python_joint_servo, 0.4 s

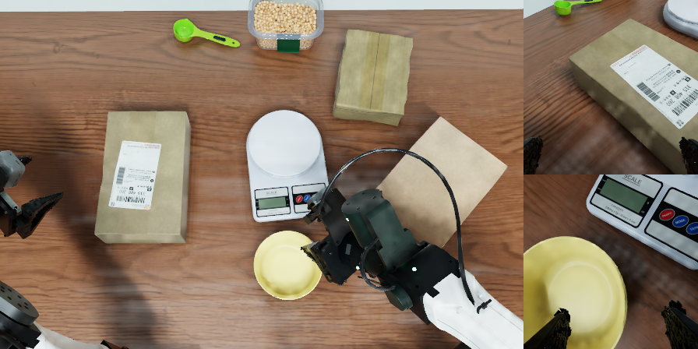R joints 37 69 32 -18 -12 0, 224 -49 100, 34 49 -80, 65 -74 -17, 50. L joints 51 108 77 -66 59 102, 312 408 161, 63 -59 -50, -70 -71 -5, 79. Camera 39 34 921, 35 2 -94, 0 -100 -2
right.servo_j([0.645, 1.209, 0.564, -0.307, -0.210, 0.001])
right.gripper.move(0.050)
left.servo_j([0.882, 1.885, 1.336, -1.154, 1.037, 1.786])
left.gripper.move(0.079)

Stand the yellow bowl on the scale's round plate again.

right.servo_j([0.643, 1.230, 0.539, -0.293, -0.211, -0.001])
right.gripper.move(0.049)
left.servo_j([0.880, 1.892, 1.334, -1.158, 1.067, 1.789])
left.gripper.move(0.080)
